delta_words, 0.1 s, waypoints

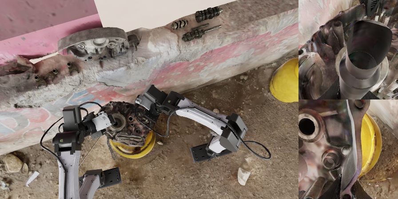R -16 961 252, -47 88 -5, 38 26 89, 9. L -181 861 201, 52 73 45, 44 22 -87, 11. Camera 1120, 0 95 33, 100 0 0

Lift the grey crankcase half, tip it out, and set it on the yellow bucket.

R left 21 up 33 away 7 tipaway 2 cw 1 tipleft 5 close 9 L left 5 up 35 away 15 tipaway 7 cw 1 tipright 3 close 11
